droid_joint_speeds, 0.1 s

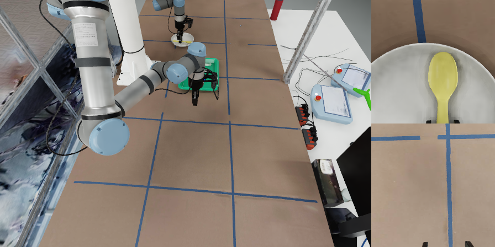R joints 44 -84 119 -91 119 57, 404 -371 160, 0 -1 -100, 0 -100 1, 47. L joints -17 -83 -113 -118 -102 -71, 240 389 20, 1 0 -100, -13 -99 0, 30. Camera 435 -1116 982, -7 58 -81, 100 9 -2

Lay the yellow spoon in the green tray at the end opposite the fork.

[0.00, 0.00, 0.00, 0.00, 0.00, 0.00, 0.47, -0.02, 0.04, -0.06, 0.02, -0.01, 0.01, 1.00]
